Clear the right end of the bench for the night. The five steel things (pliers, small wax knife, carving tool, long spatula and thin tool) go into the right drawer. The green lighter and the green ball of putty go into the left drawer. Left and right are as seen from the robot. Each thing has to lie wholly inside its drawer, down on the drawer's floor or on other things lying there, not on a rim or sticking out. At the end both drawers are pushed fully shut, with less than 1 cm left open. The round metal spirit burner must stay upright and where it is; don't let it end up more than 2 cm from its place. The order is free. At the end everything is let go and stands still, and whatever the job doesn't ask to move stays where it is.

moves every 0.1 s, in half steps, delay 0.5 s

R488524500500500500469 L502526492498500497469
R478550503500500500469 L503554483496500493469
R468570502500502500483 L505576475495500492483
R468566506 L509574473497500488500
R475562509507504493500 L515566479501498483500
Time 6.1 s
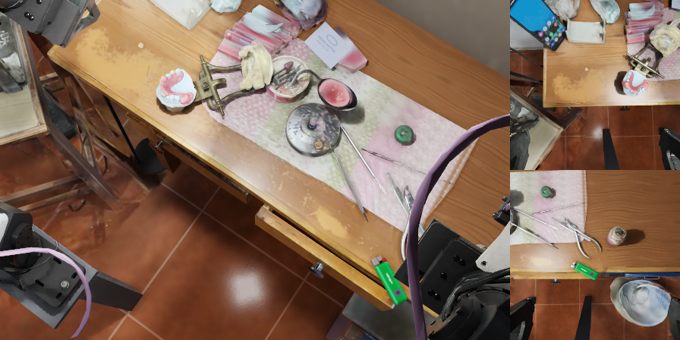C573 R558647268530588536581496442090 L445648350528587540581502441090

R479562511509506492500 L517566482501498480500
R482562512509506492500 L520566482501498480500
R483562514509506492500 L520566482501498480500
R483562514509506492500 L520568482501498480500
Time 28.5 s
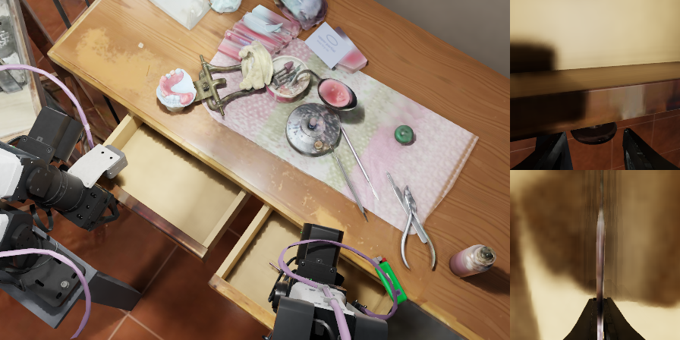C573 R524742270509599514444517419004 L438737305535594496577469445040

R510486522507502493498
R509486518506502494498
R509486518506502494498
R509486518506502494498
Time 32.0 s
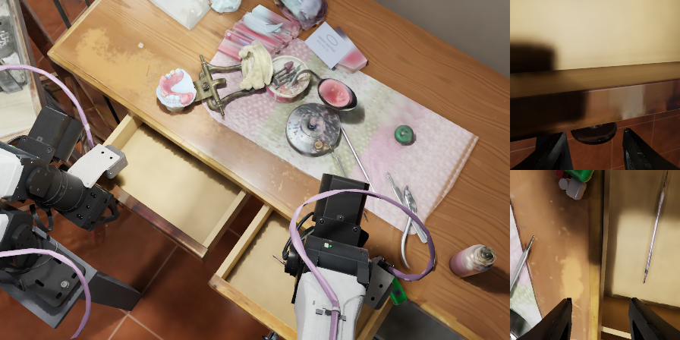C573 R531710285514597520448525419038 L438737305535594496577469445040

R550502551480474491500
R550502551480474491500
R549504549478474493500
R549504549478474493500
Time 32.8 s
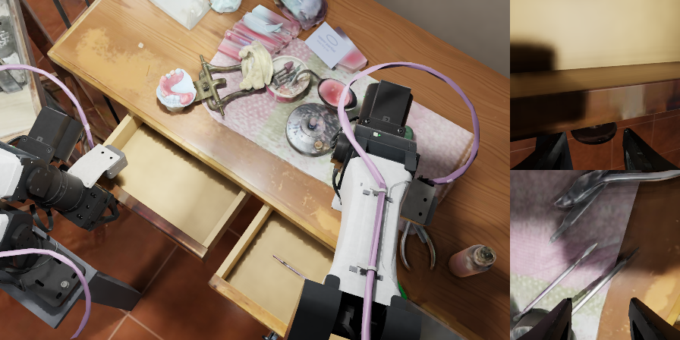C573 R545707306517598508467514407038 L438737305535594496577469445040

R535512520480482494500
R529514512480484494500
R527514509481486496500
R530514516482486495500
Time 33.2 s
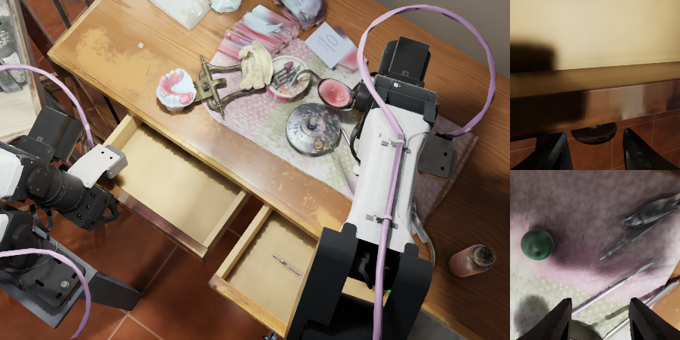C573 R553705318521598505478510403038 L438737305535594496577469445040

R525516512485488495500
R521522503484490498500
R517524501484492498500
R517526501487492499500
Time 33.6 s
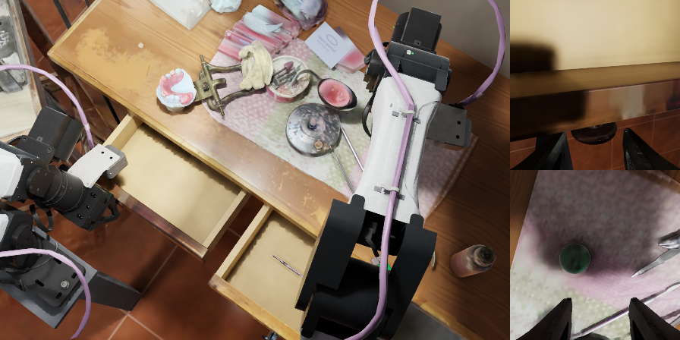C573 R558704325524597502485506401038 L438737305535594496577469445040

R517528501489492498500
R517528501489494498500
R519526504489494498500
R516524502492496498500
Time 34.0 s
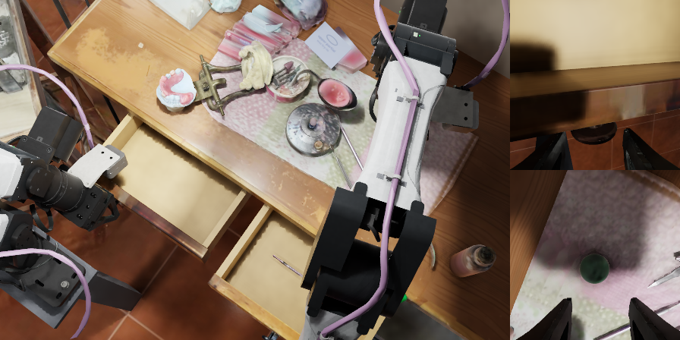C573 R561704329526597500489503401038 L438737305535594496577469445040

R511522495490496499500
R508520490490496499500
R509520492492496498500
R509522492493498500500
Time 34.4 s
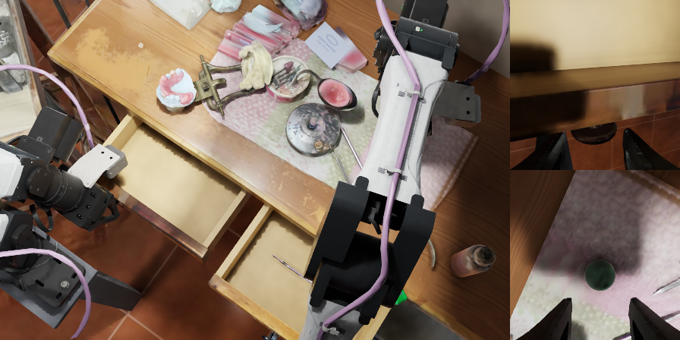C573 R562705331527596499491502400038 L438737305535594496577469445040

R507522493493498500500
R506520494493498500500
R504516495
R502504499
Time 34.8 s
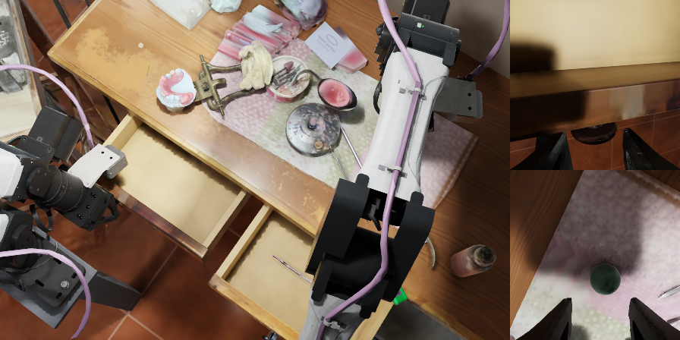C573 R563705331528596499492501400038 L438737305535594496577469445040

R501496502
R501494502
R501494502
R501494502
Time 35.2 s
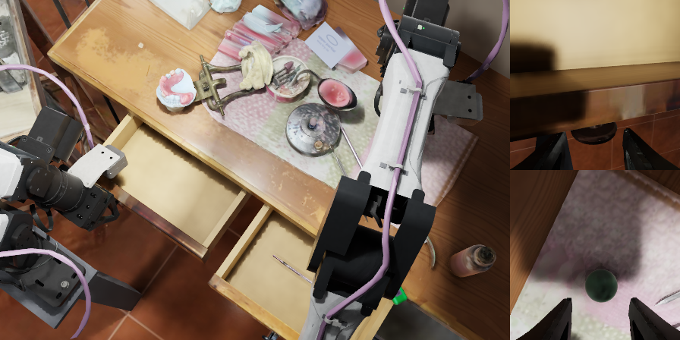C573 R563709330527596495493497400038 L438737305535594496577469445040

R501496502
hold
hold
hold
R498516497500500500513
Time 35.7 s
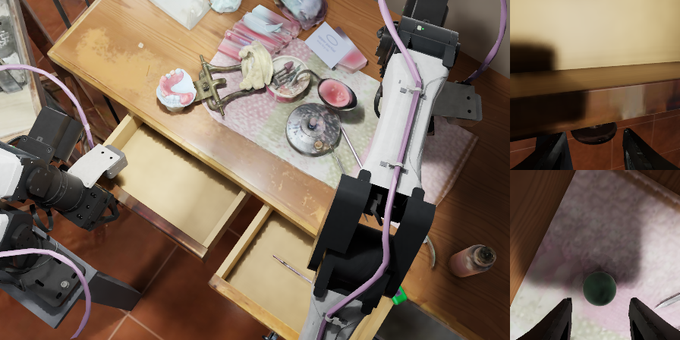C573 R564708330528596495493497400038 L438737305535594496577469445040

R496530493500500500513
R496540491500500500507
R498534497
R502518506508500497500
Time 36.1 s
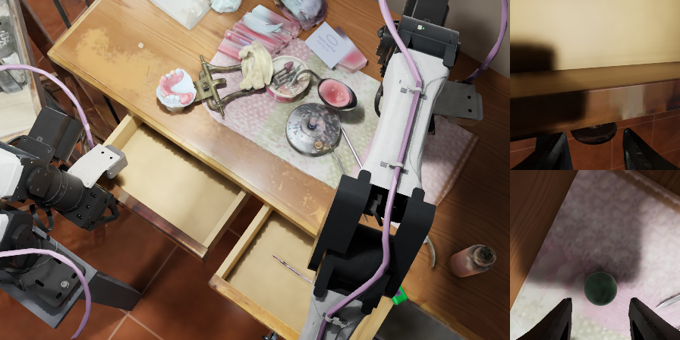C573 R564708330528596496493497400041 L438737305535594496577469445040

R503510512509500496500
R502510506506500498500
R502508506506500498500
R501510504
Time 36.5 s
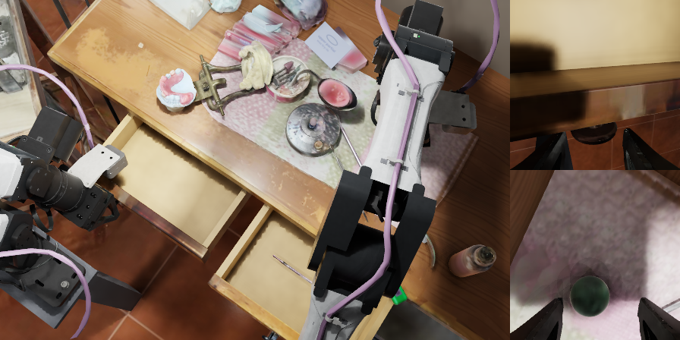C573 R563715327526596491493493400050 L438737305535594496577469445040

R499514503
R499510503
R498506501
R499506498
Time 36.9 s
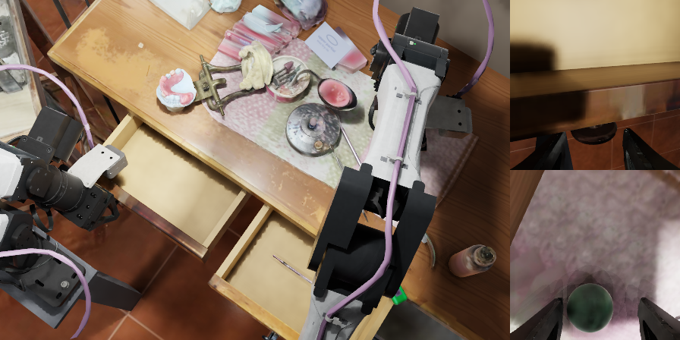C573 R563718328527596494493495400050 L438737305535594496577469445040

R499504498
hold
hold
hold
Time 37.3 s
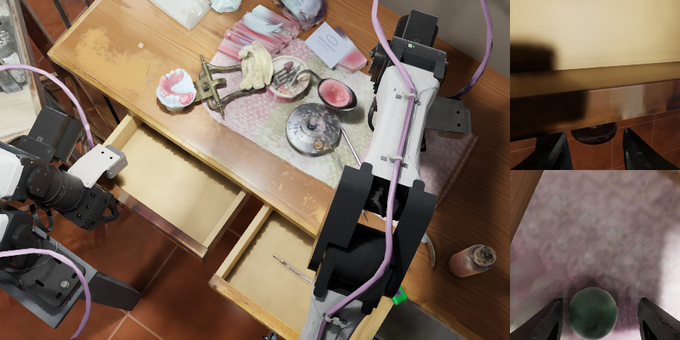C573 R563719329528596495493496400050 L438737305535594496577469445040

hold
hold
hold
R497496499503500501473
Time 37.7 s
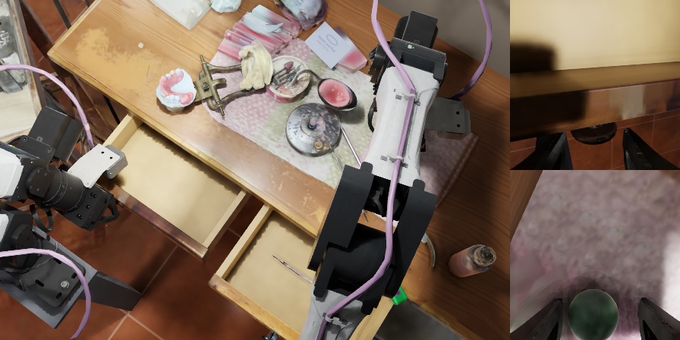C573 R563720329527596495493496400050 L438737305535594496577469445040

R497496499501500502473
R497496499500500500486
R499496498498500501494
R499496498498500501494
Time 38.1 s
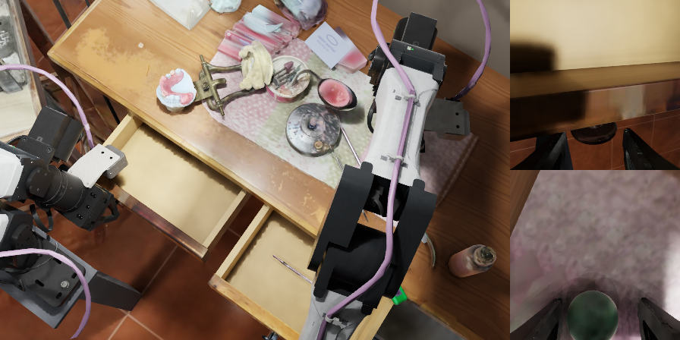C573 R563720329528596495493497400044 L438737305535594496577469445040

R497496499500500500494
R497464499500492500504
R498430501499484498500
R498388504502476496500
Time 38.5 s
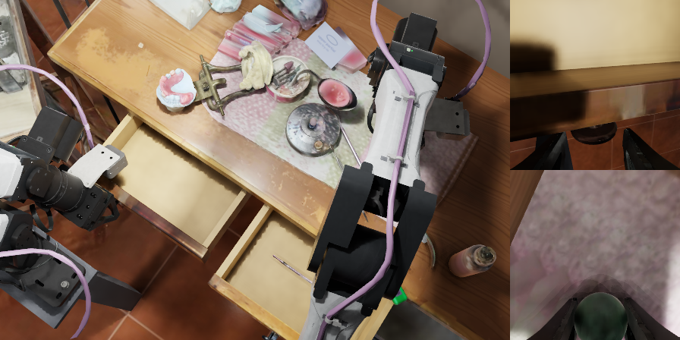C573 R563720329528596496493498400030 L438737305535594496577469445040

R499356510506470494500
R480352506507464493500
R458364498505460492500
R435408488499460496500
R416446488497462495500
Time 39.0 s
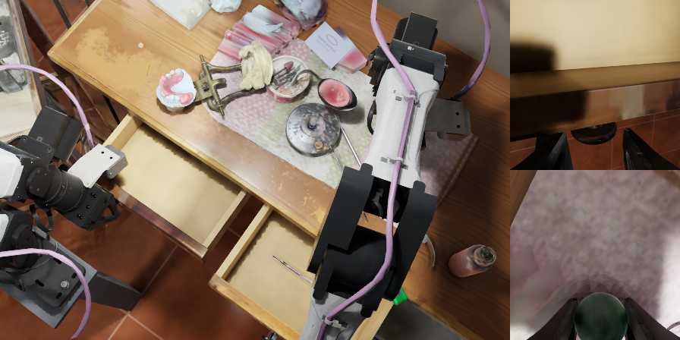C573 R563715328528596495499495400030 L438737305535594496577469445040

R407484486495468496500
R409504488497472495500
R414508492501478494500
R419504500507480493500
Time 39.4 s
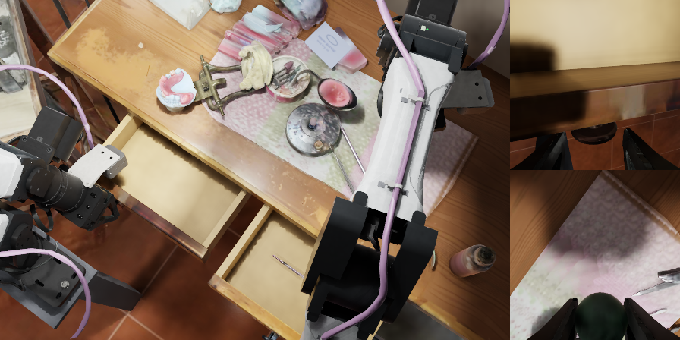C573 R558691327531595505517500401030 L438737305535594496577469445040

R421500506512482492500
R422500508513482491500
R421502506514484493500
R420502505513486494500
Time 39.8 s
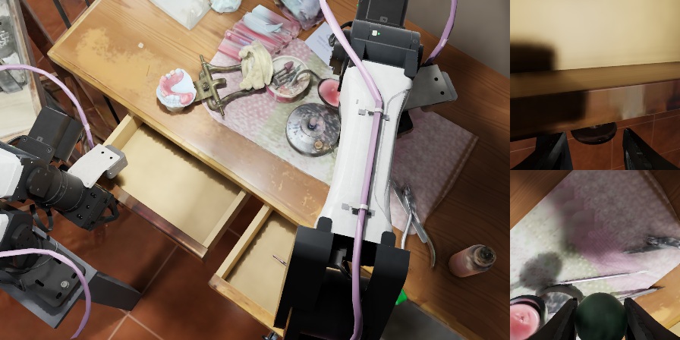C573 R544691322529596503531494405030 L438737305535594496577469445040

R420502505513486494500
R420502505513486494500
R417504501513488494500
R417504501513488494500
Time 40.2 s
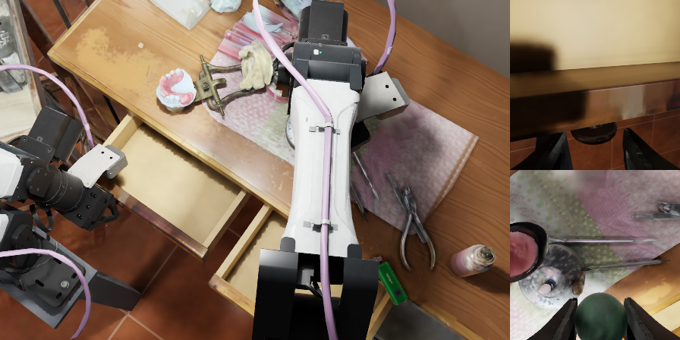C573 R530692320530595507542493410030 L438737305535594496577469445040

R417504501514488496500
R418506499514488496500
R418508499512488497500
R418512499512488497500
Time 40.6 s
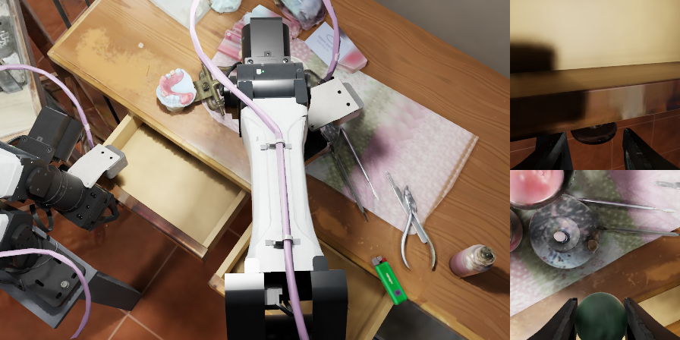C573 R516694318531595512552494415030 L438737305535594496577469445040

R422522501512488497500
R425534499512488497500
R435548502512488497500
R441560505513488498500
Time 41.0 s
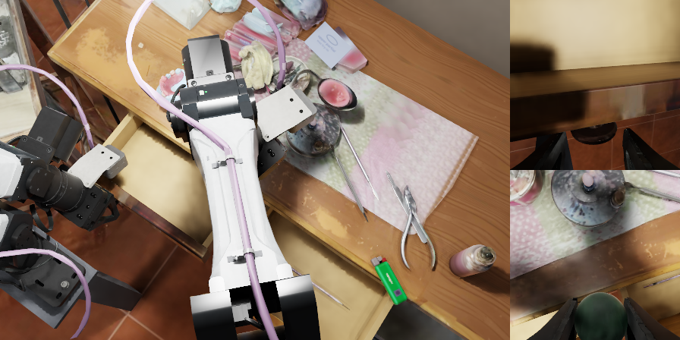C573 R503695315531594516560494420030 L438737305535594496577469445040

R454574511513488498500
R464586514512490500500
R472596519511490498500
R474604519509490496500
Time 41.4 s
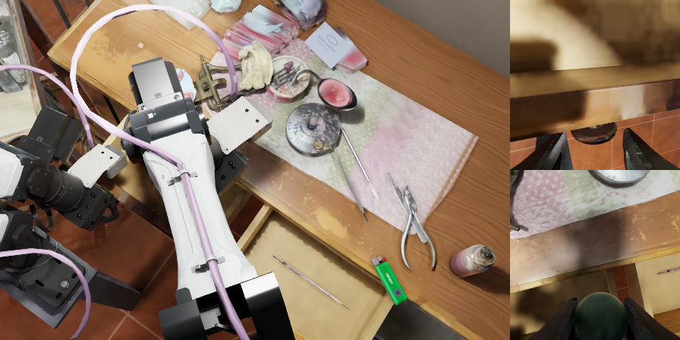C573 R489701312530593521569494428030 L438737305535594496577469445040

R477606520509488496500
R479604519511486498500
R480594520512486500500
R482584519512486500500
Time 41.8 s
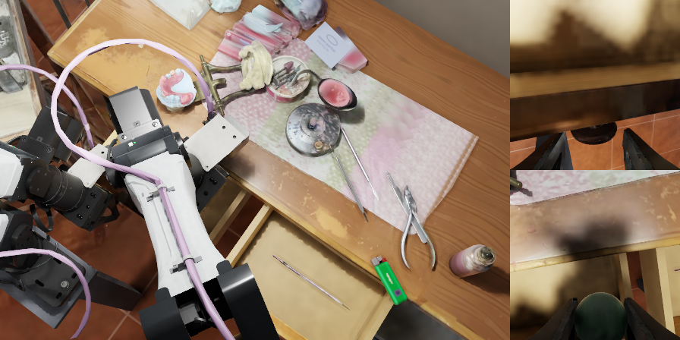C573 R485710311528593524572496431030 L438737305535594496577469445040

R479570519512488500500
R482550516509492499500
R484544513509492499500
R488542510506494498500
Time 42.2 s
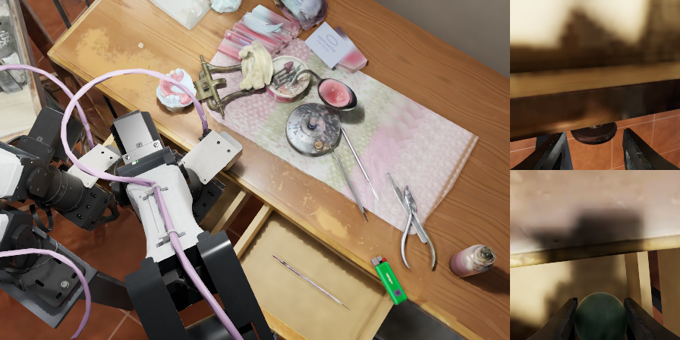C573 R483726311528592526576495435030 L438737305535594496577469445040

R490546507505494497500
R492546503502494496500
R493542500502494496500
R493540500502494496500
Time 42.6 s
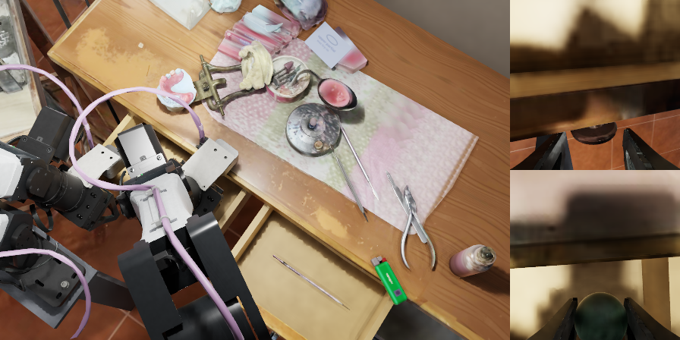C573 R482732312526592529578497438030 L438737305535594496577469445040

R493540500502494496500
R494542499502496496500
R496536498
R496528498
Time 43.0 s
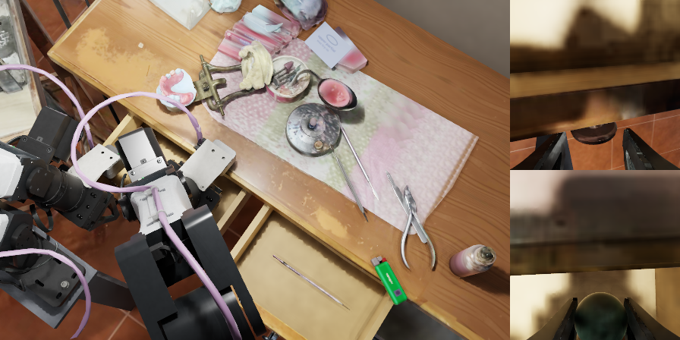C573 R481736313526592531580498439030 L438737305535594496577469445040

R496522498
R498522497
R498522497
R498522497
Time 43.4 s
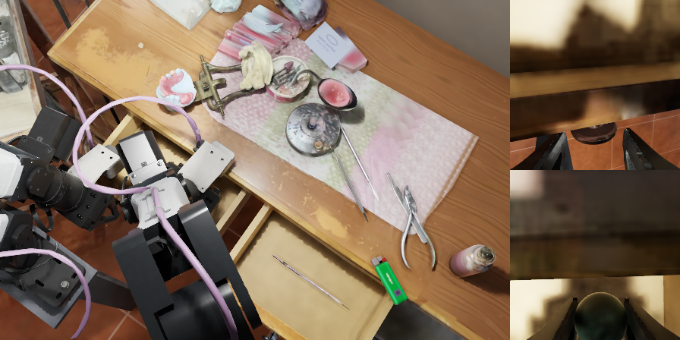C573 R481738313525592531580498440030 L438737305535594496577469445040

R499520496
R501512497
hold
hold
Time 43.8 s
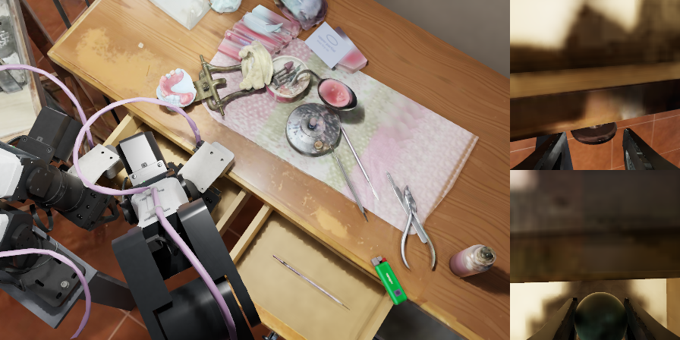C573 R480739314525591532580498441030 L438737305535594496577469445040

hold
hold
hold
R499500498500498500514
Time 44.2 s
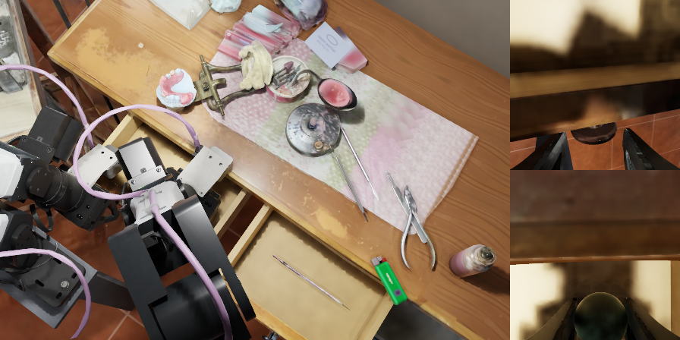C573 R480741313526591532581497441030 L438737305535594496577469445040

R499500498500498500511
R499500498500500500507
hold
hold
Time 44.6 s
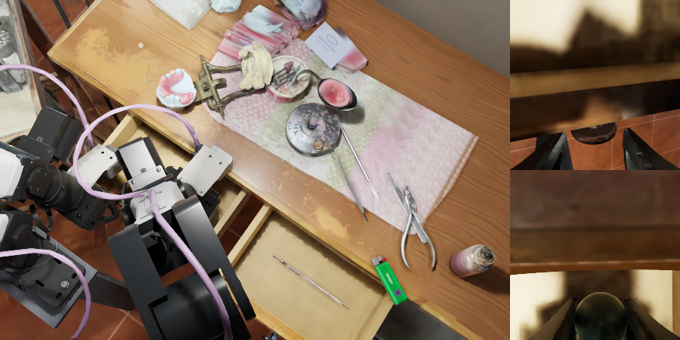C573 R480741313526591533581498441030 L438737305535594496577469445040

hold
R507468496497492502500
R513436491493484504500
R522396486490476507500
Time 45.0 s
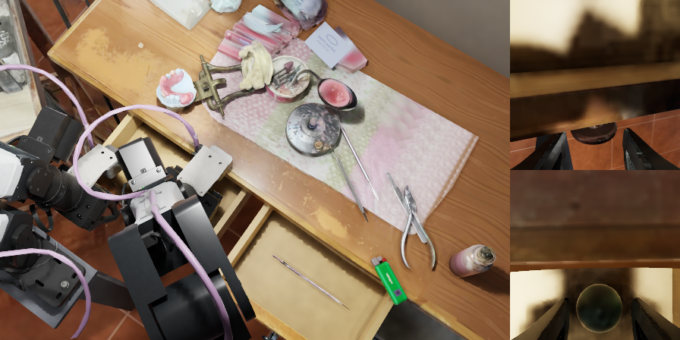C573 R480741313526591533581497442041 L438737305535594496577469445040

R521364491490470511500
R534362483487464513500
R545378463482458512500
R554412448477458508500
R556438440476458506500
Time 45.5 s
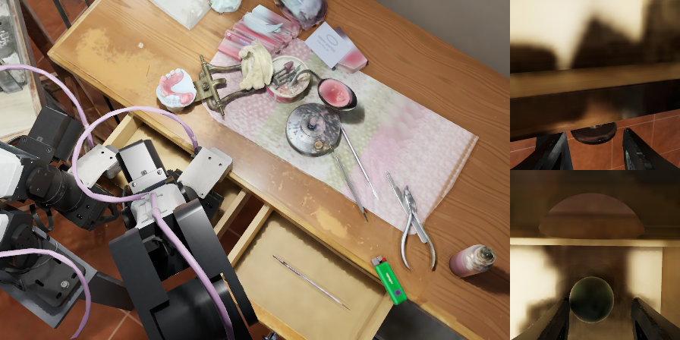C573 R482736311525592531584495447041 L438737305535594496577469445040

R556462435477460508500
R557472437479462509500
R559476440482462509500
R558478446486464512500
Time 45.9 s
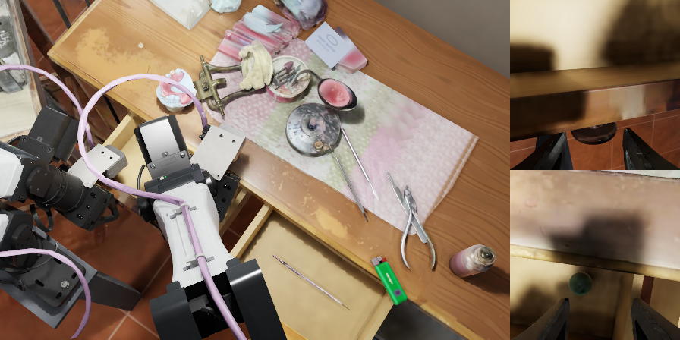C573 R489715311517593533591498459041 L438737305535594496577469445040

R557482448488464510500
R556484447489464512500
R555482450490464511500
R555482450492464510500
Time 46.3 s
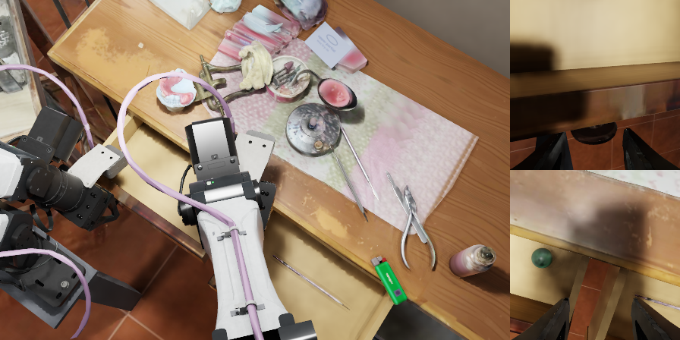C573 R501711302512596525596495473041 L438737305535594496577469445040

R554482451492462510500
R553482449492462510500
R553484449492462510500
R553482449492462510500
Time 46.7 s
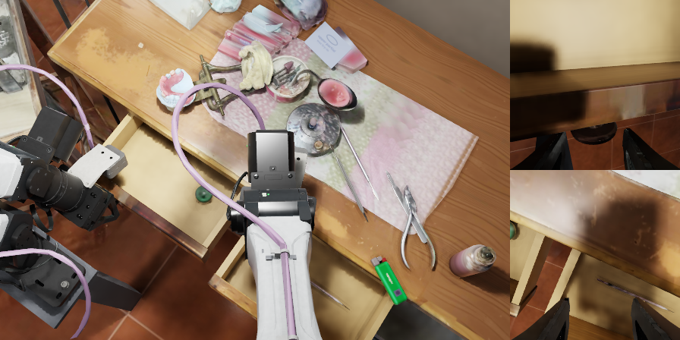C573 R514710295508598519599495485041 L438737305535594496577469445040

R552482452492462510500
R553480453494462509500
R556476461497462509500
R558474465498464508500
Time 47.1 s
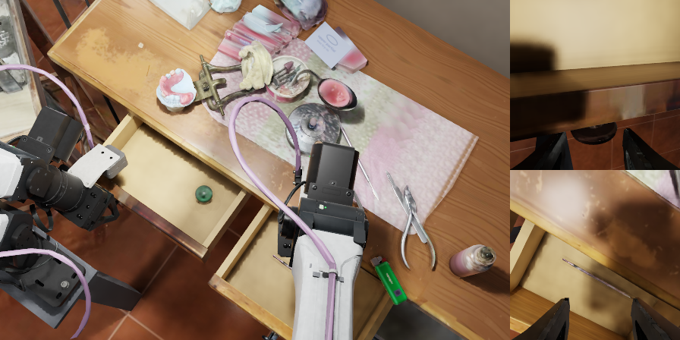C573 R528709286505599513600495500041 L438737305535594496577469445040

R559476466498464508500
R557480463495464508500
R557488463493462507500
R557492463494460506500
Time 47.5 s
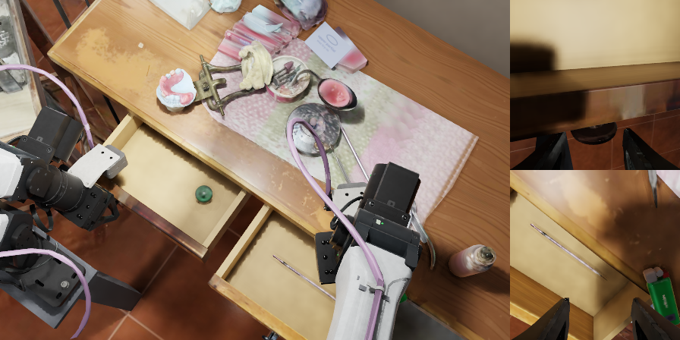C573 R538708279503600508599496511041 L438737305535594496577469445040

R540516474493460504500
R522532483495462503500
R508538495497468502500
R503528501499478503500
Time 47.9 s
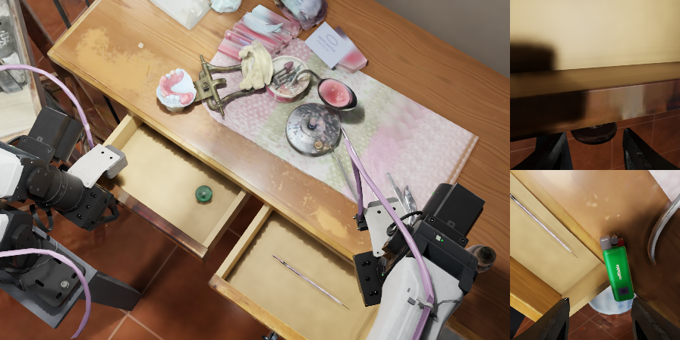C573 R550707272502600504597497524041 L438737305535594496577469445040

R499524503502486503500
R499522506504494502500
R495526503503496505500
R492524503503498505500
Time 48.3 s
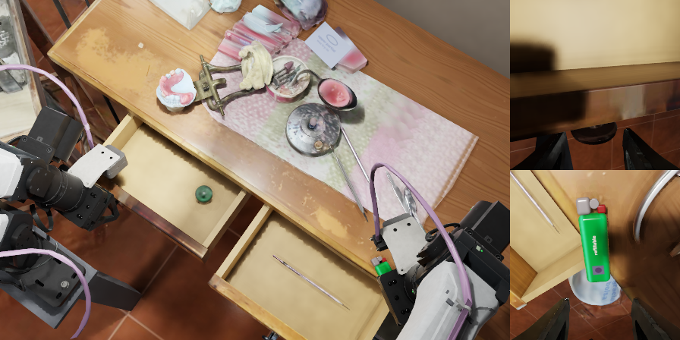C573 R555712268501600499591499541041 L438737305535594496577469445040

R493520504503498505500
R493518504505500504500
R493518504505500504500
R492518503504500507500
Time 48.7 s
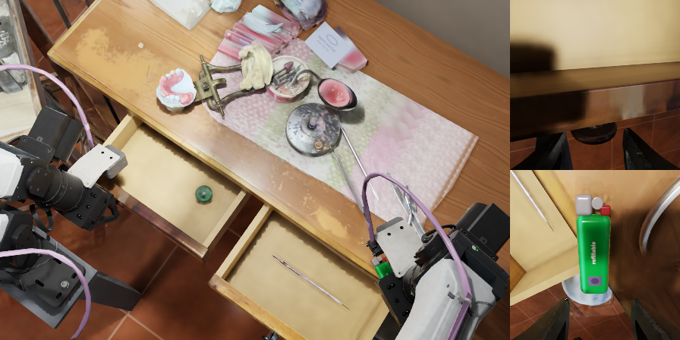C573 R556715268502600498590499545041 L438737305535594496577469445040

R492512503504500507500
R492506503504500507500
R489502502504500507500
R489500502504500507500
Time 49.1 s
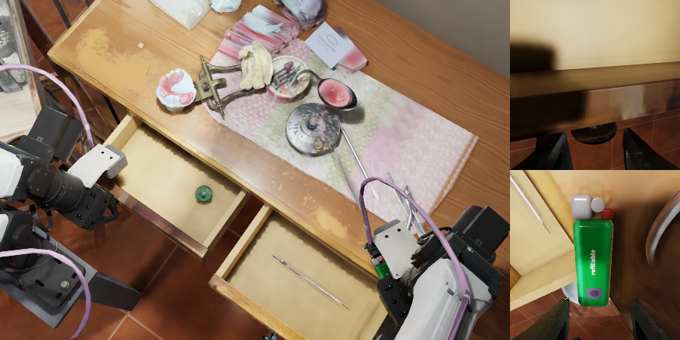C573 R556719268503600498589498545041 L438737305535594496577469445040

R489500502503500508500
R489500502502500506500
R489500502502500506500
R491500501
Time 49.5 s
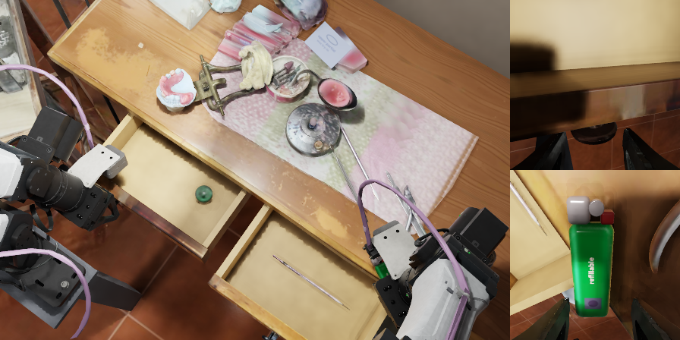C573 R557720268503600498589498545041 L438737305535594496577469445040

R493500500
R494500499
hold
hold
